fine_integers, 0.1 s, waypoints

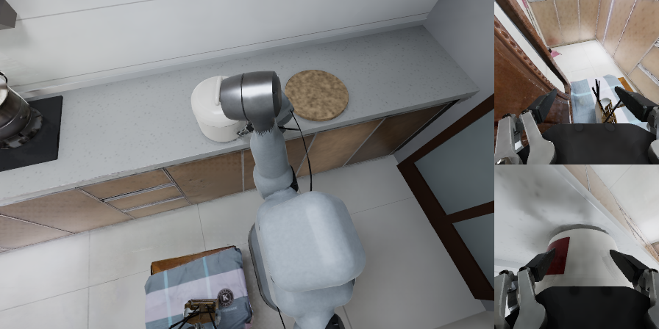R 36 -570 466, 37 -44 -82, 76 65 0, 99. L 424 220 323, 81 -10 -58, -15 -99 -3, 100. Camera 147 25 1382, -9 -40 -91, -98 21 0
3643,-57020,46610,10788,23250,-3387,9893,42412,22030,32330,27467,-2271,14183,10040

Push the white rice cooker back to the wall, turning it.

5069,-58195,46571,10606,23507,-3399,10036,42412,22030,32330,27467,-2271,14183,10040
